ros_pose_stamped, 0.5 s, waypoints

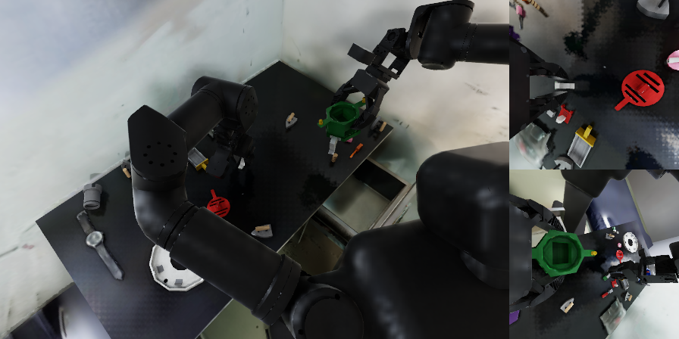R 456 -37 186, -25 53 -81, 96 21 -16, 84. L 493 247 33, 19 -15 -97, 60 80 -1, 29. Camera -29 326 767, 54 -12 -83, -21 -98 1
right_pose: {position: {x: 0.4559, y: -0.0365, z: 0.1860}, orientation: {x: -0.616, y: -0.726, z: -0.125, w: 0.279}}
right_gripper: {position: 0.0839}
left_pose: {position: {x: 0.4933, y: 0.2466, z: 0.0329}, orientation: {x: 0.312, y: 0.943, z: -0.041, w: 0.112}}
left_gripper: {position: 0.0287}

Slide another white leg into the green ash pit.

right_pose: {position: {x: 0.4553, y: -0.0360, z: 0.1856}, orientation: {x: -0.617, y: -0.726, z: -0.125, w: 0.279}}
right_gripper: {position: 0.0425}
left_pose: {position: {x: 0.4952, y: 0.2462, z: 0.0209}, orientation: {x: 0.312, y: 0.943, z: -0.040, w: 0.111}}
left_gripper: {position: 0.0292}
